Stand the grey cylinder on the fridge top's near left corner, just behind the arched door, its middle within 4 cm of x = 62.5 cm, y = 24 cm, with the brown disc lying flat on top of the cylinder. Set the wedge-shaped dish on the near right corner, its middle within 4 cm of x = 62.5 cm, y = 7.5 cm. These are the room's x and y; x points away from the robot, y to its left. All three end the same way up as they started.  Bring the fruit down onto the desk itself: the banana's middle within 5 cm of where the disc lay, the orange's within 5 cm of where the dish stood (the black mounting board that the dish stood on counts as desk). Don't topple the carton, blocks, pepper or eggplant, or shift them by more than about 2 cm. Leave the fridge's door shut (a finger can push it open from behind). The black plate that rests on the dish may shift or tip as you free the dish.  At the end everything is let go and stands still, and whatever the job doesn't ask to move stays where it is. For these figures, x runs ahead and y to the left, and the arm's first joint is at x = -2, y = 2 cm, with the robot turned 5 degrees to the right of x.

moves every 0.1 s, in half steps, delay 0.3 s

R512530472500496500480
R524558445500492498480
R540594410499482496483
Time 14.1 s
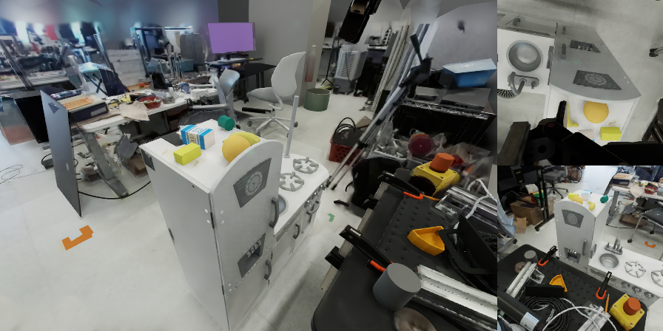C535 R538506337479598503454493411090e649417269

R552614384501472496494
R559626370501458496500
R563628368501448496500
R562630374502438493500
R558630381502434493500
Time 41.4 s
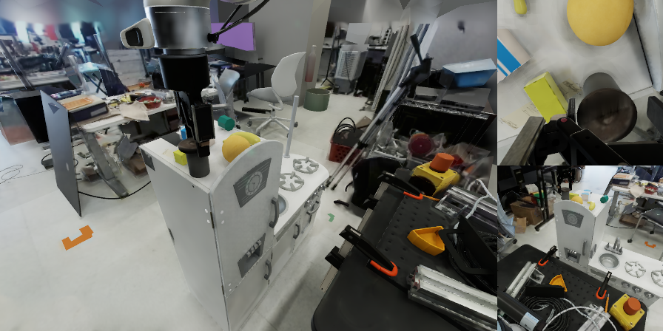C535 R476551340501600500549499413074e585444306

R504498499
R509470502
R510440506500502498500
R523432525496512499500
R535434543493522498500
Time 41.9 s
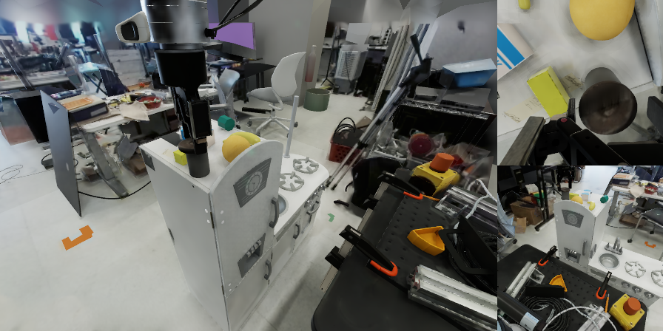C535 R475549340500600500549500413074e585444306

R560466576487540497483
R576498603483554496483
R590522624479570497486
R596534633475584498500
R583548614473588500500
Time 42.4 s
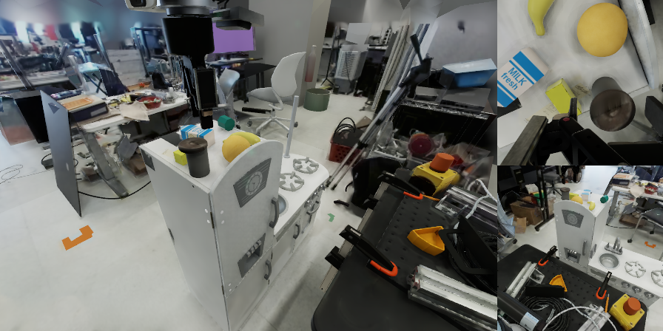C535 R480539347502600499540498409066e589441307

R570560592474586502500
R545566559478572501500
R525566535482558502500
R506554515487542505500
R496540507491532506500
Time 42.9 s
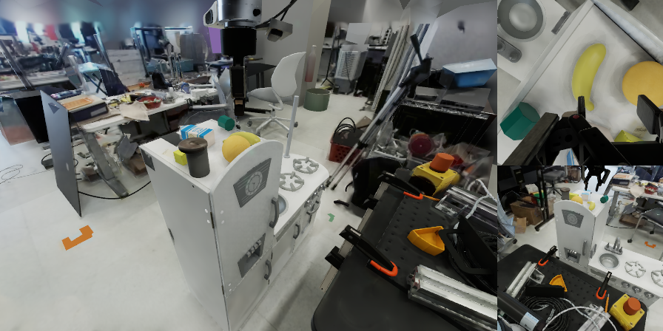C535 R498544372500599486494486401057e594442316

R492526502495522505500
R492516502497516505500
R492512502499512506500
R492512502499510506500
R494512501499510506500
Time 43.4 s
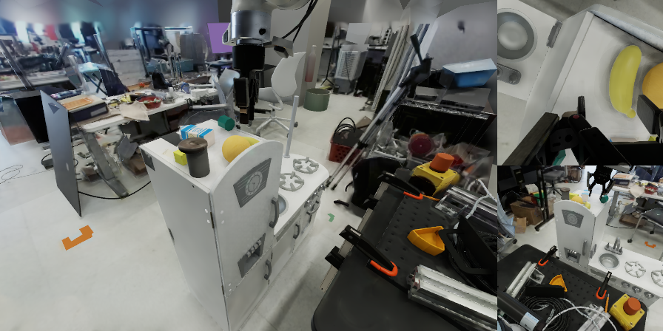C535 R501551375498598480476480405057e594445319

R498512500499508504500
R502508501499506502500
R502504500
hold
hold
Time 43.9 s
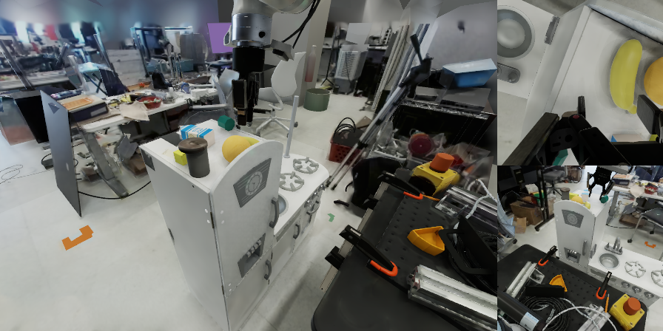C535 R500552375495598479472479406057e594445319

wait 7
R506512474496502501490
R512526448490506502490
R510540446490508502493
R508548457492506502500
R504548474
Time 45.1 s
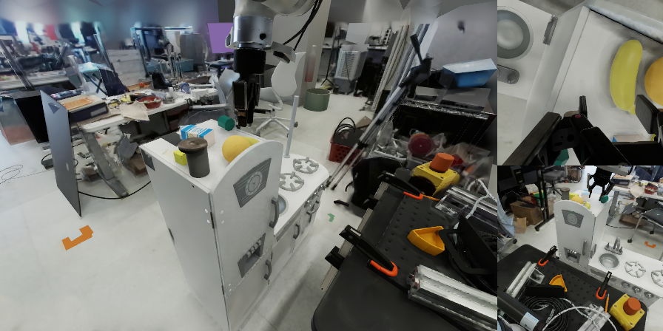C535 R500553374494597478471477407050e594445319

R500546484
R496538491
R492532494
R489522498
R489516498
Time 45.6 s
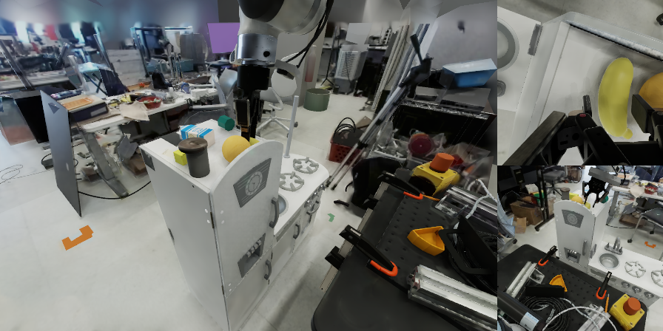C535 R502560367493597475468474409047e595444319

R490512500
R490510500
R490510500499500502460
R490510500499500502460
R492510500500500502460
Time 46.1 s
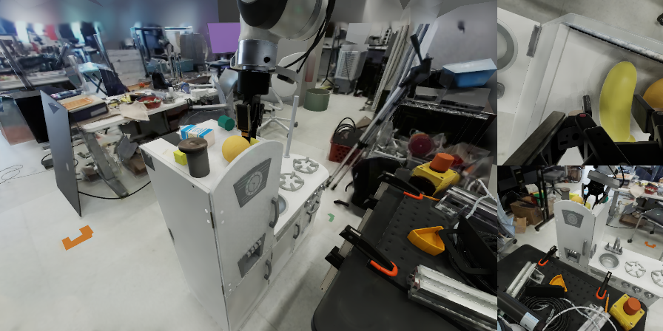C535 R502562367493597475468474409047e594444319

R494508501500500500468
R494508501500500500472
R497508503500500500473
R497508503500500500473
R497508503
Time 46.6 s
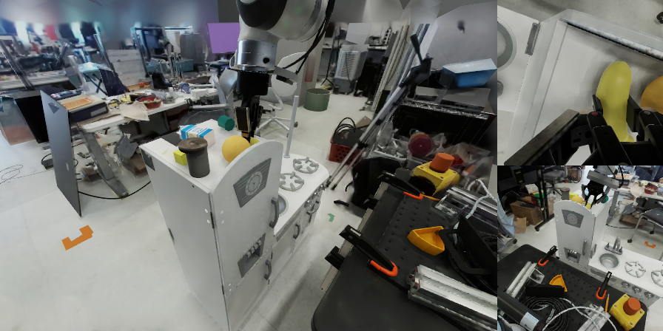C535 R501563366492596475468474409028e594445319

R497508503
R497508503
R499508502
R502472510
R506436517
R511394520
R521356518
R530354503
R532368488
R530404480
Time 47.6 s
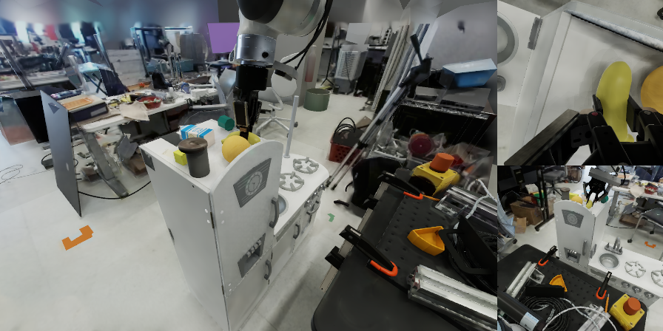C535 R500558369490596476468474409028e595444319

R527436477497500495490
R526460479497500495490
R526472481497500495490
R525474484497500495490
R525474484
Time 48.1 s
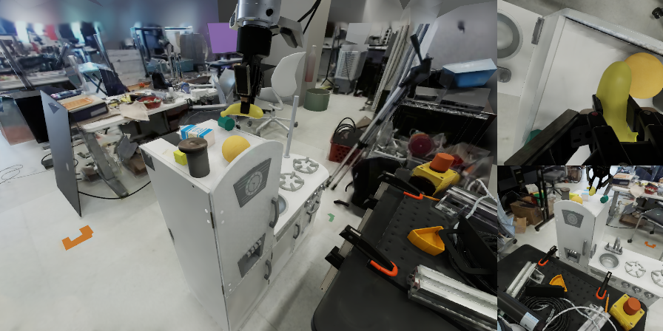C535 R501542370490597476468474409028e599439316

R525474484
R525474484
R521474487
R518478491
R513486495
R510496498
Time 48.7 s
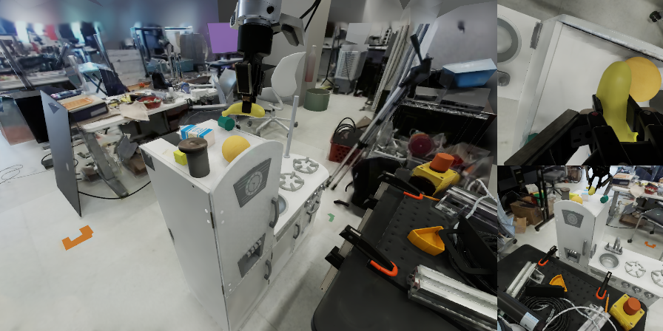C535 R502541369491596475468473409028e599438315

R504504499
R500506500
R497506503
R495502505
R493502506
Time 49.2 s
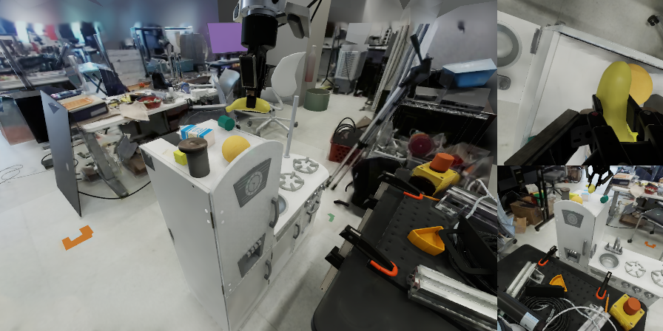C535 R505538368492596475468473409028e601436314

R493502504
R493502504
R493502504
R493502504
R493502504
R513504470502498501490
R534506438502496501490
R565512394504490499490
R591512358508486498490
R611514337510480500490
R622514326514476499490
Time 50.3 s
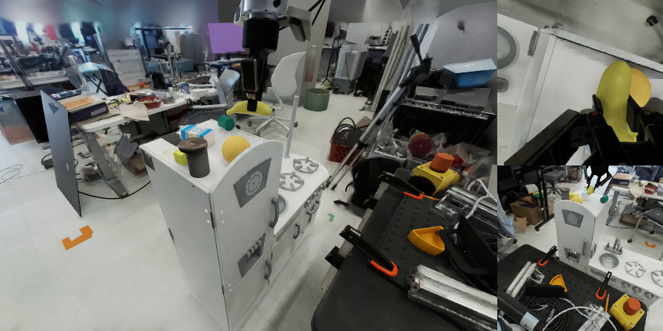C535 R506540365492596474468473409028e603434312

R631520328516472500490
R633524334518470500490
R630532339520468499490
R627536346521468501490
R624540349521466501490
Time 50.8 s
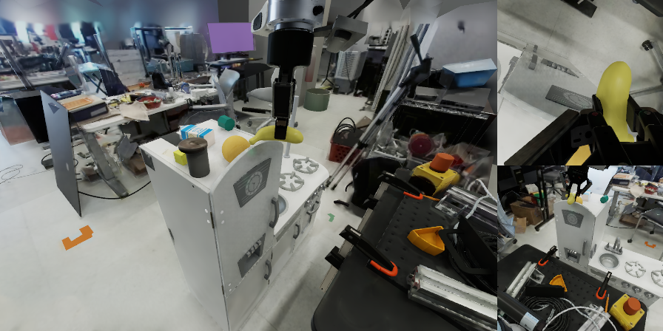C535 R520544337497597478478478405028e613423296

R621544353521466503490
R618548358521466503490
R616550361521468503490
R612556370519470504490
R607562379520472505490
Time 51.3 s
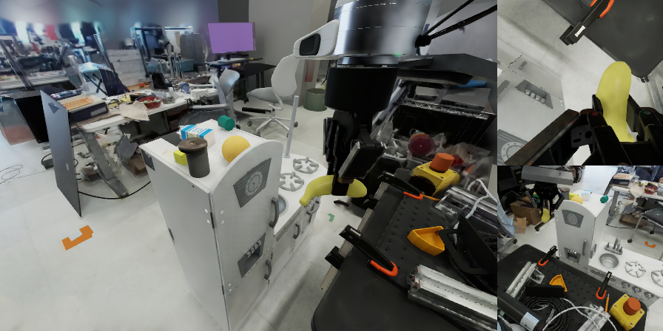C535 R538553308501599487495487401028e626417279

R589578408517478504490
R574594431515482504490
R554608458509490502490
R539620472504494501490
R524620482
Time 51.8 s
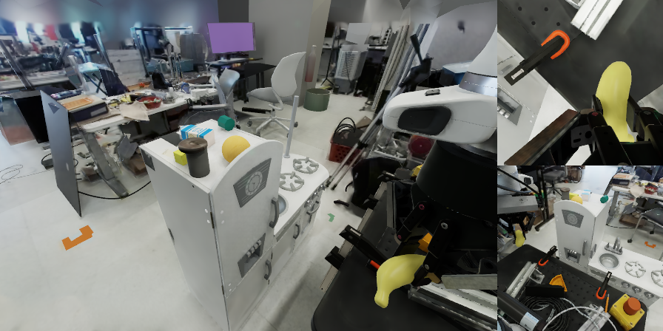C535 R554565283501600496513496401028e633416269

R513618485e333548625
R508604484493500498490e347554601
R508594484493500498490e361556571
R506578482493500498490e385548542
R503558485
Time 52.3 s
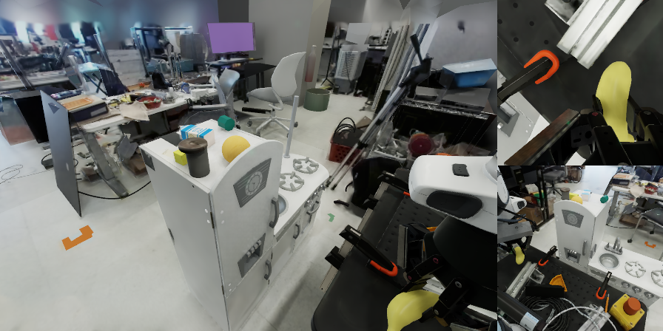C535 R560580281499600502517502401028e619418278

R495534489
R493518489
R496510491
R500510490
R502510489
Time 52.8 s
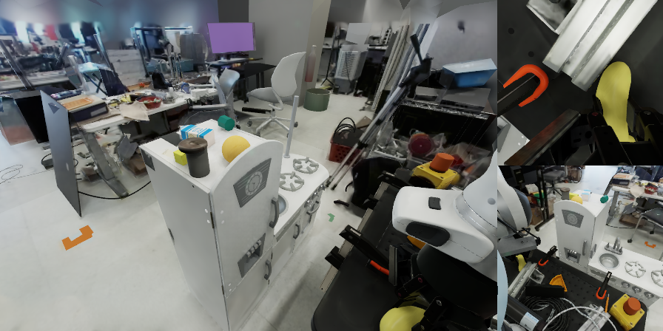C535 R561590280500600499515499401028e604424286

R502510491
R504508491
R504508493
R505506495
R505506495
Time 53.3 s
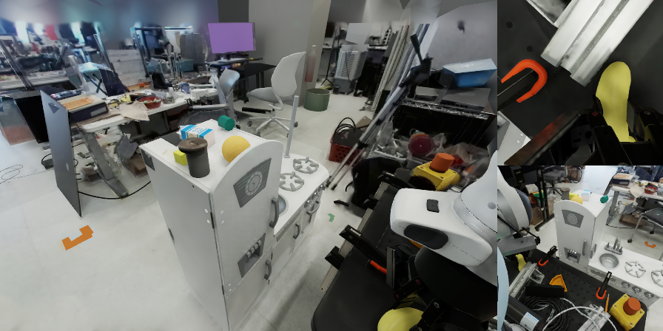C535 R560591279499600499516500401028e603425286

R505506495
R505506495
R505506497
R505506497
R505506497
R505506497
R505506497
R505506497
R505504497500500498527
R505504497500500498527
R505504497500500498527
R501502498500500498518
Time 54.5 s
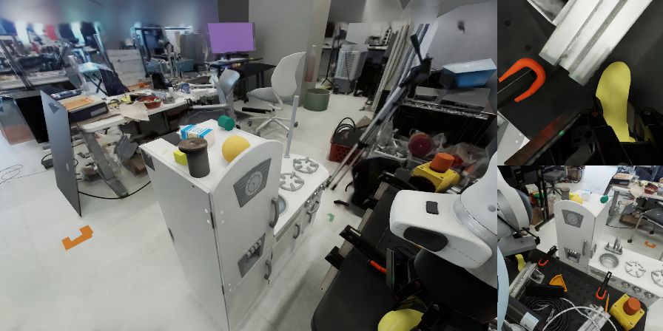C535 R560591279499600499516500401028e602425286

R496496501500500500508
R492492502
R495490505
R499492506
R502492508
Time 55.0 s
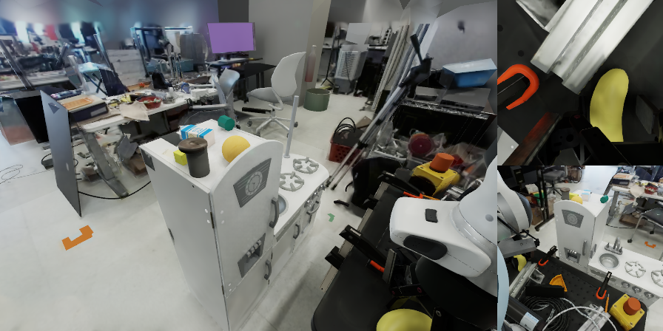C535 R561593278501600499517499402055e600426286

R504492507
R503494505
R505494505
R505466505
R507438502
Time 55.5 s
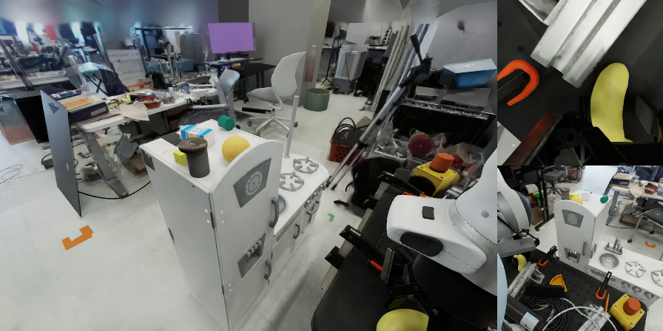C535 R560592278500600498516498401054e601426287

R503420512
R504412526e631446411
R512400557507494496500e642452375
R515390577508492492500e647462361
R531402610509490486500e625474387
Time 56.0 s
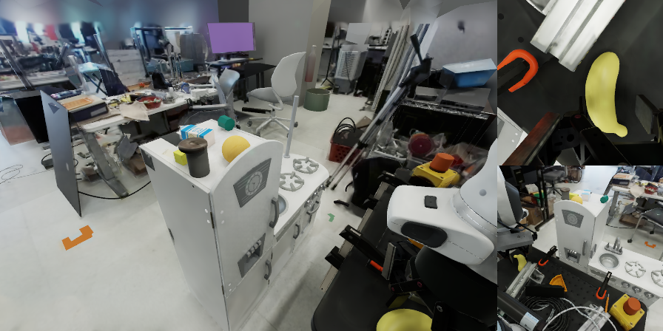C535 R558586277501600497515497401054e609422285

R541420636508490484500
R568452652509490477471
R591480655507490471471
R603500636506490472474
R605510610504490474484
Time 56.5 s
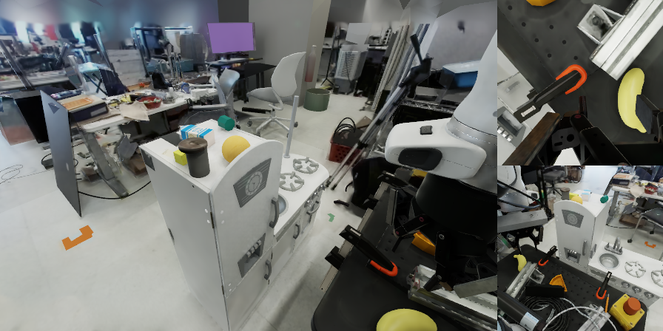C535 R564572293510599501518499402053e628417270

R586512576503492479494
R570514551503492485500
R542510531502494489500
R523508519502494493500
R508506515501494498500
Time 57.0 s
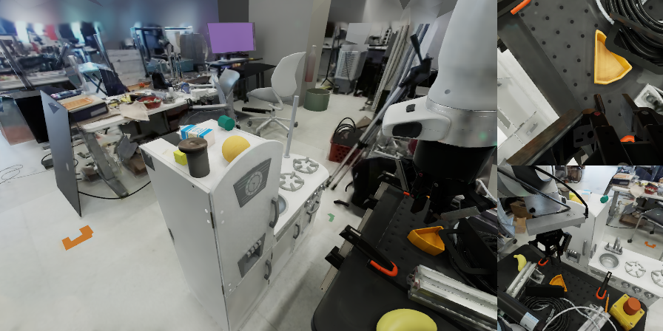C535 R584571315527596505521499402025e630416270

R498504511
R494504510
R494504510
R494504510
R494504510
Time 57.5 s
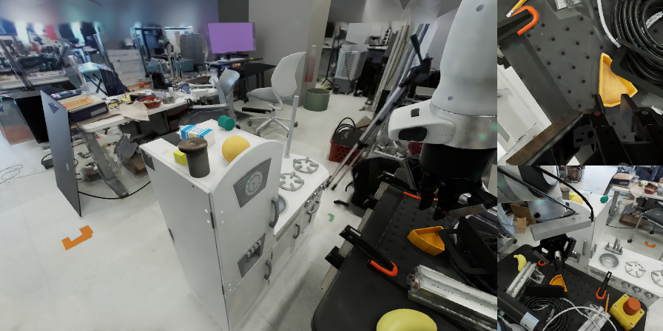C535 R589572317531595506523499403025e630416271

R492504508
R491504504
R490504500
R487504499
R487502499
R489502498
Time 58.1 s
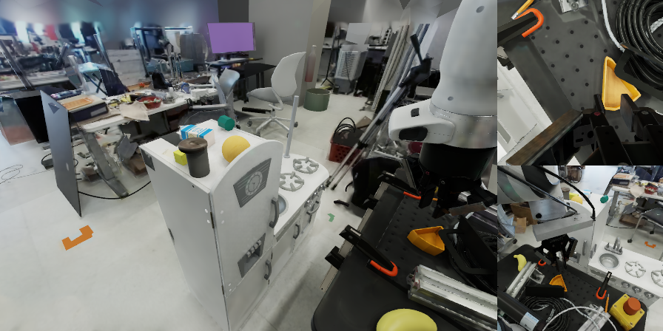C535 R590572318531595507525499403025e630416271

R493500498
hold
hold
hold
hold
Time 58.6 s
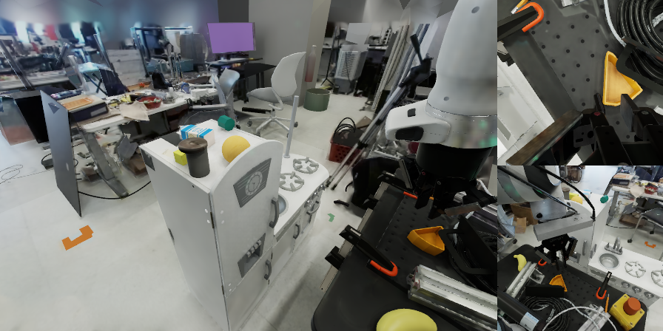C535 R588572318530595507524499403025e629416273

R516526498500506500500
R532552496500510500500
R540574494500514500500
R541588490496516499500
R525584486492512500500
R507578486490510502500
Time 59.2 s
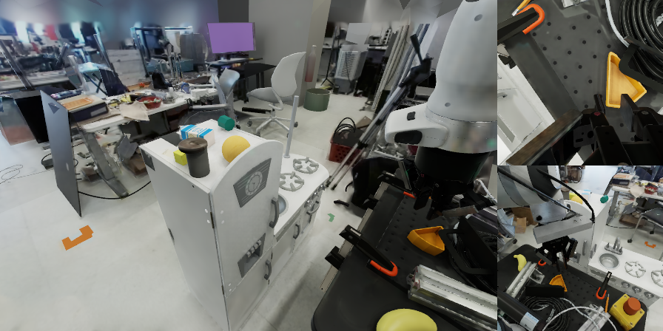C535 R589575319530595509522502403025e628417277

R494558491492506502500
R489540497494504501500
R492524500
R494512501
R500500500500500500500
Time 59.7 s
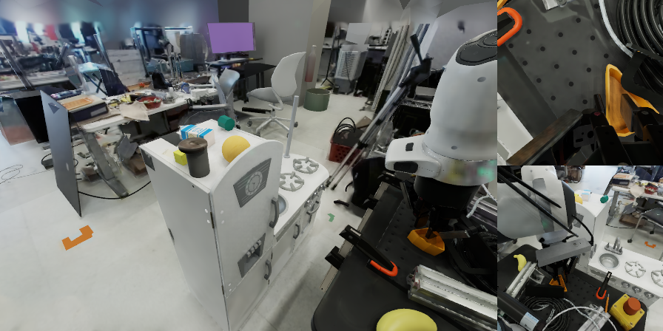C535 R594587317531595506518501402025e622420297

hold
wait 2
R500500500500500500476
R500500500500500500476
R501496498500500500479
R503498495498500500489
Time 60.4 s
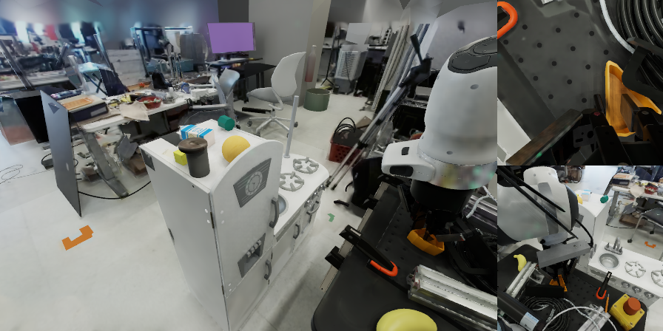C535 R594589317531595506517500401023e621422300

R503498495
R503498495
R503498495
R503498495
R503498495
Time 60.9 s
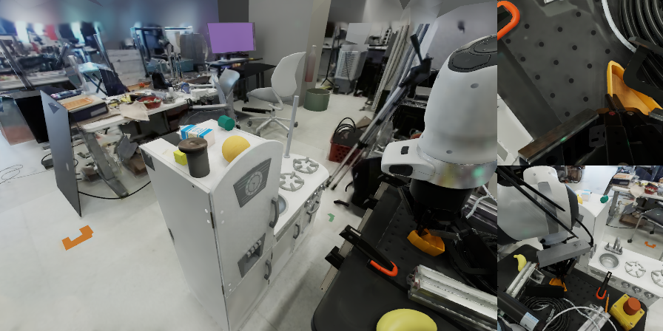C535 R593588318531595506517501402002e621421300

R503498495
R503498495
R481494513
R456490531
R442476541
R439462544
R452442532497496495499
R469424524498496492499
R488430517501494494499
R502440516502494493499
R514460509502494493499
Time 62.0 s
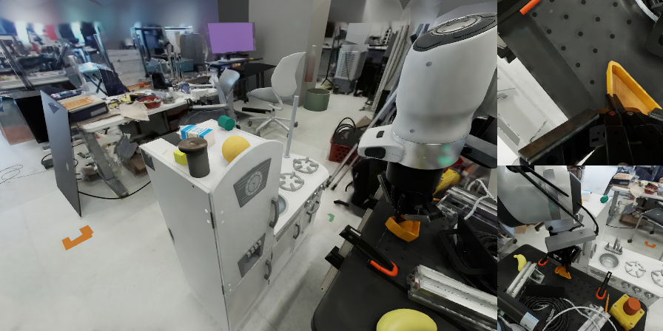C535 R583584324529596504515500401002e621421298

R519474502501496494499
R520484497499496494499
R519486495497496495499
R521488495497496495499
R521488495497496495499
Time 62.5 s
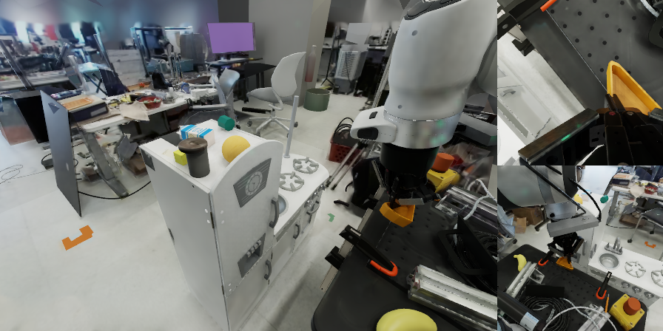C535 R579577326529596506516502401002e622419291

R518488498499496494499
R514490499
R508494500
R504498501
hold
